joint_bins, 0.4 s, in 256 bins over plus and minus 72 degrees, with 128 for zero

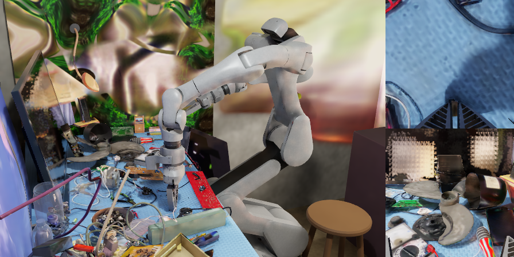R joints -144 5 8 -168 5 -25 6, 355 -260 179, 93 -1 -36, -2 -100 -2, 119. L joints -33 30 138 -62 -92 57 -27, 563 313 14, 0 0 -100, -56 -83 0, 6. Camera 965 1626 817, -32 -88 -34, -94 34 0

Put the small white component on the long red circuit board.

128 128 128 128 128 128 128 252 122 129 128 124 128 132 126 0
